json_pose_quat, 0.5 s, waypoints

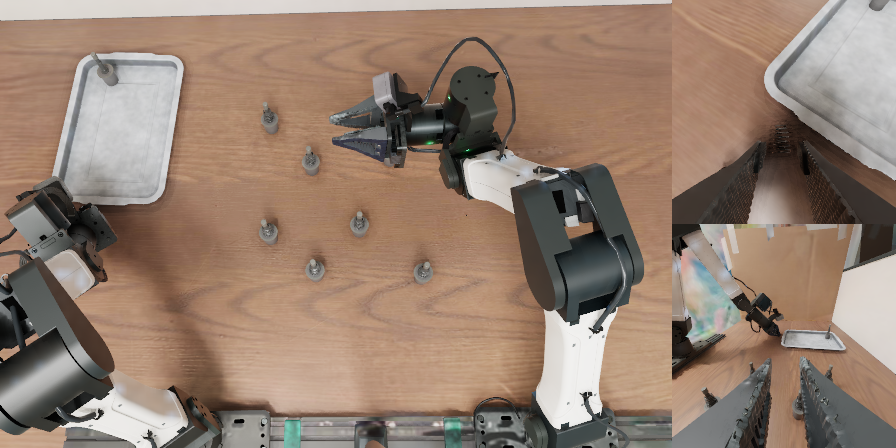R 409 38 188, -5 100 0, 100 5 1, 31. L 336 478 20, 56 35 -75, 52 -85 0, 31. Camera 24 24 895, 33 3 -94, -1 -100 -3
{"right": {"position": [0.409, 0.038, 0.188], "rotation": [0.511, -0.486, -0.514, -0.488], "gripper": 0.031}, "left": {"position": [0.336, 0.478, 0.020], "rotation": [0.097, -0.900, -0.253, -0.341], "gripper": 0.031}}

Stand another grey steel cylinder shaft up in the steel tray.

{"right": {"position": [0.409, 0.038, 0.189], "rotation": [0.511, -0.485, -0.514, -0.489]}, "left": {"position": [0.332, 0.470, 0.072], "rotation": [0.064, -0.909, -0.201, -0.359]}}
